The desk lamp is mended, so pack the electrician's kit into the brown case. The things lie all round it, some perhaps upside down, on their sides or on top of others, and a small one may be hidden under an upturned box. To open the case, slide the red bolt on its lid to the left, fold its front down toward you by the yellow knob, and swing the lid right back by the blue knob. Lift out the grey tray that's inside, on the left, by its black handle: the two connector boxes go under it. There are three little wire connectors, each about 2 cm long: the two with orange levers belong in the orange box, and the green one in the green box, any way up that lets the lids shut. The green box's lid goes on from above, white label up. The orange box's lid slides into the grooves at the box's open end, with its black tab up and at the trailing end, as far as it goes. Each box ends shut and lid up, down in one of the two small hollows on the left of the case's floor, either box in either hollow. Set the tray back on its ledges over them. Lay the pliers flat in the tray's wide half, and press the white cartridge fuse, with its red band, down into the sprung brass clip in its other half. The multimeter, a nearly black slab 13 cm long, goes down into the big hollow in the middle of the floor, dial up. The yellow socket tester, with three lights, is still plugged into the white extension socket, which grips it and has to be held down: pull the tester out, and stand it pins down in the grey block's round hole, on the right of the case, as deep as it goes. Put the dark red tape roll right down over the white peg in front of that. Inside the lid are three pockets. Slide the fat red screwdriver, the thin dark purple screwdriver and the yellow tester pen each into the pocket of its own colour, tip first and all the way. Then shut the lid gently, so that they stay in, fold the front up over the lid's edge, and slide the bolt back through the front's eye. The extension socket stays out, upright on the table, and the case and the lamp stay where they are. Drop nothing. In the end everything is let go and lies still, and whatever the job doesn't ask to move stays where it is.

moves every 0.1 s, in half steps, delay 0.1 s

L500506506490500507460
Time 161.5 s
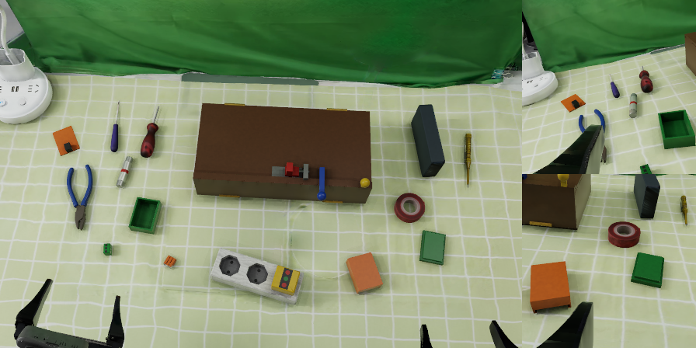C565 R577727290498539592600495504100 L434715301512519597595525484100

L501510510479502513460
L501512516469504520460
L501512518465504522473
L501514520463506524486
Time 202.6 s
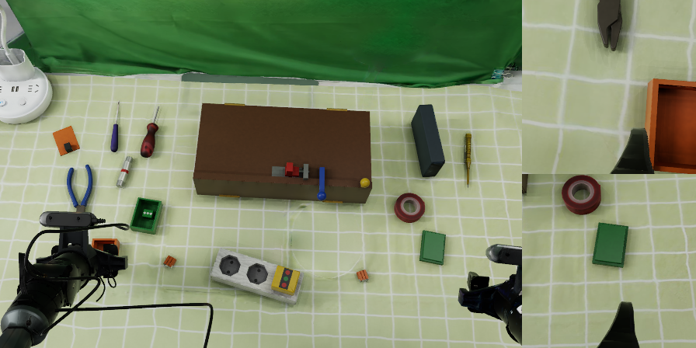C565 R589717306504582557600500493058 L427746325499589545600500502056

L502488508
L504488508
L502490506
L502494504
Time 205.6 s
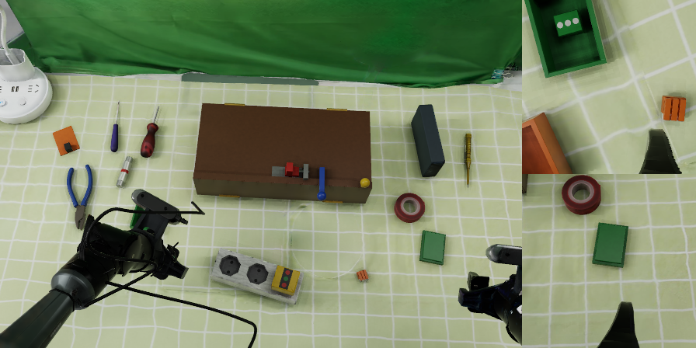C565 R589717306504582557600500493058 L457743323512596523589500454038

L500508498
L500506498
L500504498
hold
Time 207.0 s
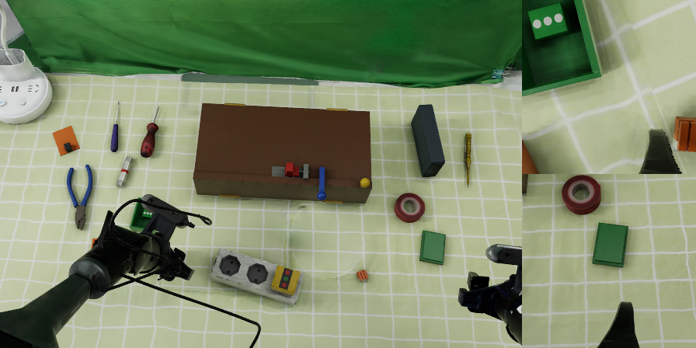C565 R589717306504582557600500493058 L458754325511597521589500454038

L502526502
L500514500
L500506498
L500506496
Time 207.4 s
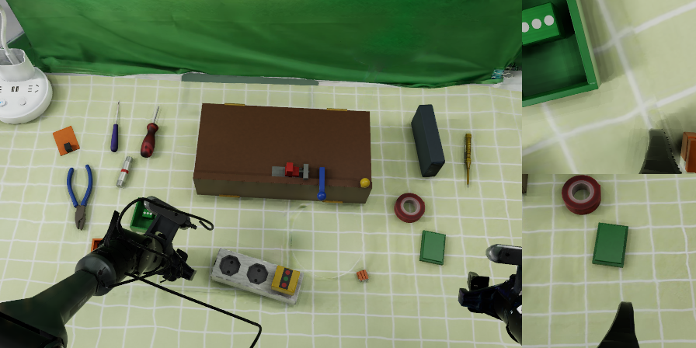C565 R589717306504582557600500493058 L458758326511597521589500454038

L498506496502500498495
L498504496502500498495
L498502498502500498492
L498500500502500500492
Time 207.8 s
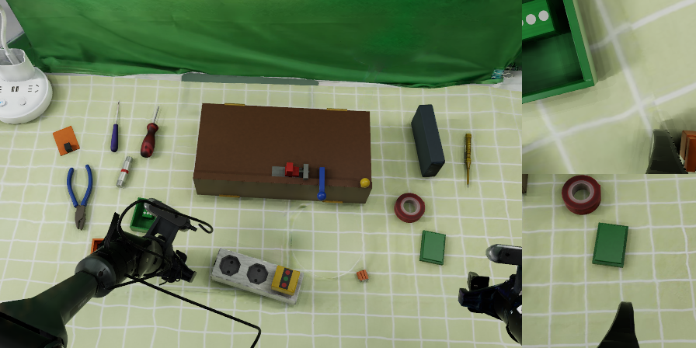C565 R589717306504582557600500493058 L458758325512597522589499454033

L498500502502500500492
L498498502500498500492
L498498502500500500492
L498498500500500500492
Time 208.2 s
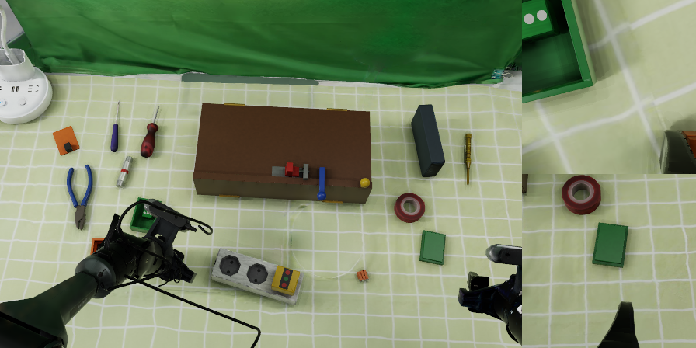C565 R589717306504582557600500493058 L459759325512597522589499454020

L500498500500500500492
L500498500500500500493
L500498500500500500494
L500498500500500500495
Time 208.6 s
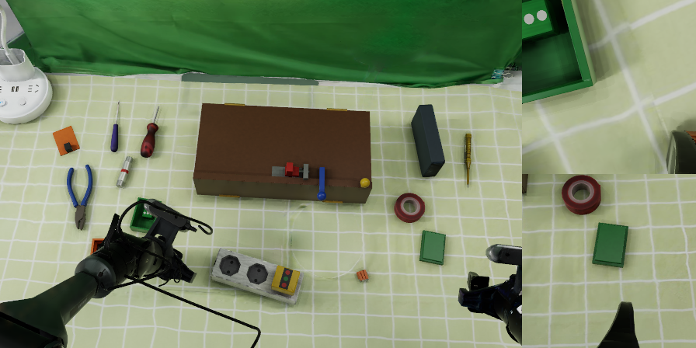C565 R589717306504582557600500493058 L459759325512597522589499454016

L500500500500500500495
L500500500500500500506
hold
L500474500
L498448500
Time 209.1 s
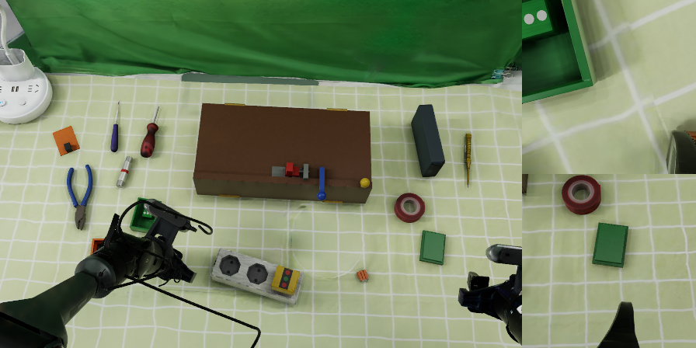C565 R589717306504582557600500493058 L459758325512597522589499454016

L470434500500488500500
L444432501500476500500
L422454500500464500500
L414472501500460502500
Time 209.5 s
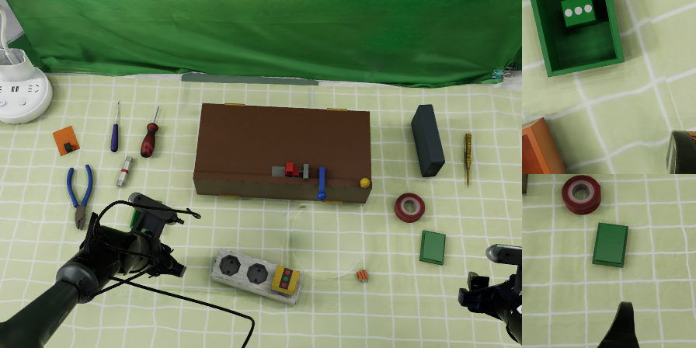C565 R589717306504582557600500493058 L452748325511597523593498464016

L428486500500468502500
L432500496498470502500
L438506493496472502500
L442508493496474502500
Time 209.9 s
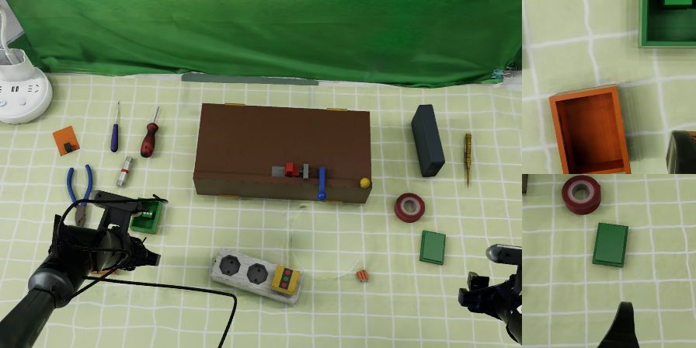C565 R589717306504582557600500493058 L441746325506596526598499480016

L450508495498478502500
L466506494498486500500
L472506496498490500500
L476506497500490500500
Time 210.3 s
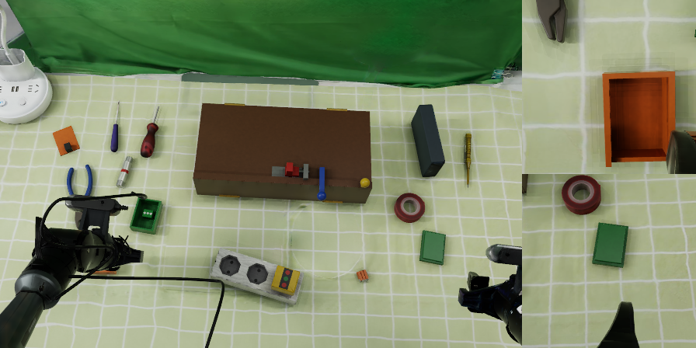C565 R589717306504582557600500493058 L434746325503597525600499491016

L478506497500492502500
L480506499500492500500
L480504501502492500500
L480504503502492500500
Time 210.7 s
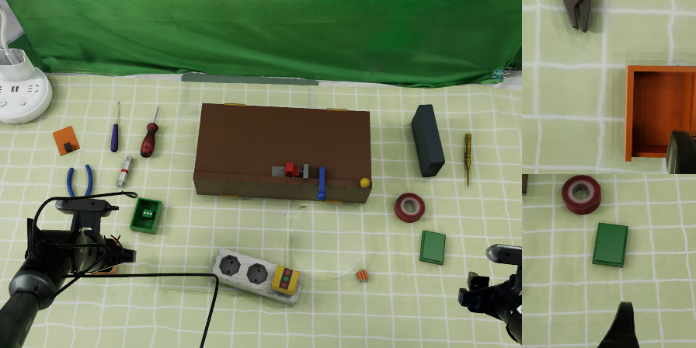C565 R589717306504582557600500493058 L430747324502597524600499497016

L482504503502492500500
L488504503502494500500
L494504502
L496504502
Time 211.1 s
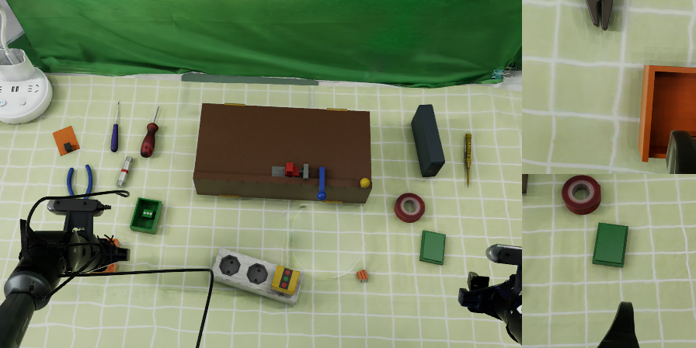C565 R589717306504582557600500493058 L428747324501597525600499500016

L498502502
hold
hold
hold
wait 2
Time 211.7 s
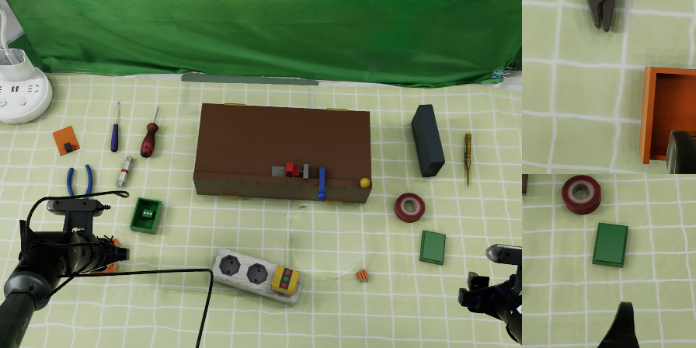C565 R589717306504582557600500493058 L428747324501597526600499500016

hold
L498518498
L496532498498500502500
L496540498
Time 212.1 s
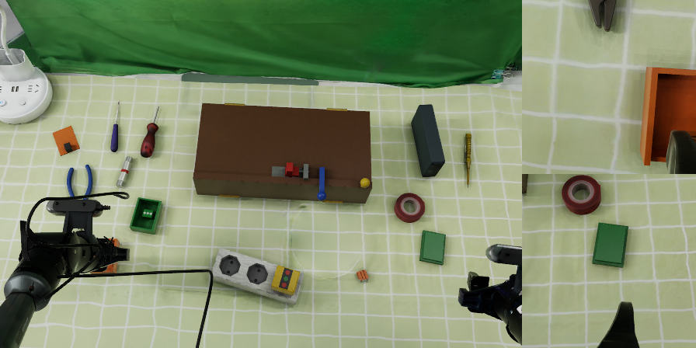C565 R589717306504582557600500493058 L428749324501597526600499501016

L498538500
L498536500
L498534502
L498524500
